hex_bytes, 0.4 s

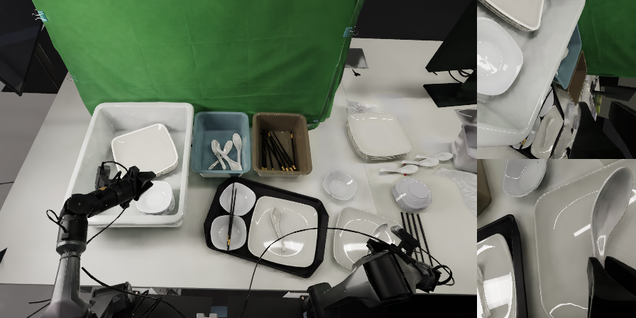R 479 971 292, -13 80 59, 79 44 -42, 13. L -245 759 420, 52 51 68, 37 -86 36, 29. Camera 1039, 2 84 55, 100 -3 0

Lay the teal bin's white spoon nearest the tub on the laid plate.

78488092382580B7F9FFF800800800800800800B40
